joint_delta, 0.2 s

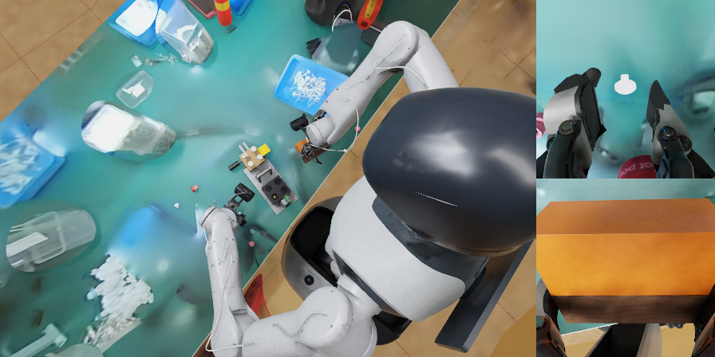R joints 10 -58 -55 -106 90 39 -14, 292 -191 36, 3 -2 -100, -35 -94 1, 113. L joints 52 -47 -32 -89 59 -46 -50, 357 195 35, 2 -27 -96, -100 -6 0, 35. Camera 215 203 1179, 12 -16 -98, -77 -63 1

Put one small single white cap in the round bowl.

R509506490429486502382487 L489494530529512516525499
